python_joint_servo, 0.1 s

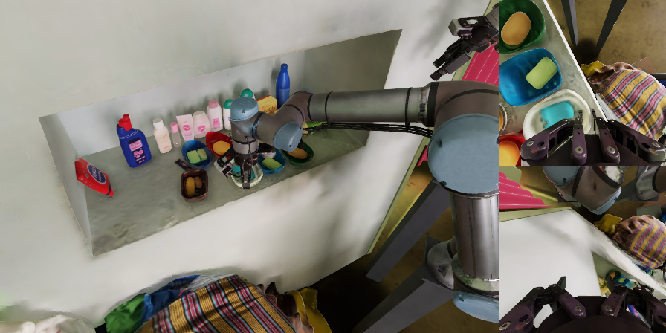R joints 59 -144 114 -84 -76 -26, 264 -149 322, 47 -1 -88, 2 100 1, 88. L joints 86 -59 81 -111 -90 -30, 684 308 26, -1 0 -100, -46 89 0, 21. Camera 393 834 757, 32 -60 -73, -88 -47 0
right.servo_j([1.026, -2.522, 1.996, -1.465, -1.329, -0.454])
right.gripper.move(0.088)
left.servo_j([1.508, -1.038, 1.416, -1.933, -1.577, -0.529])
left.gripper.move(0.021)

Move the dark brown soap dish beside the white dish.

left.servo_j([1.515, -1.054, 1.371, -1.878, -1.574, -0.532])
left.gripper.move(0.022)
